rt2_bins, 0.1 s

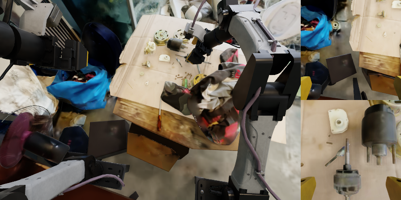R 527 -76 75, 14 58 -80, 98 -20 3, 80. L 274 267 318, 44 -2 -90, -1 -100 1, 94. Camera 69 -10 618, 36 13 -92, 15 -99 -8

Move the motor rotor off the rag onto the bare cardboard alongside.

0 129 128 124 128 127 128 40 128 128 128 128 128 128 0
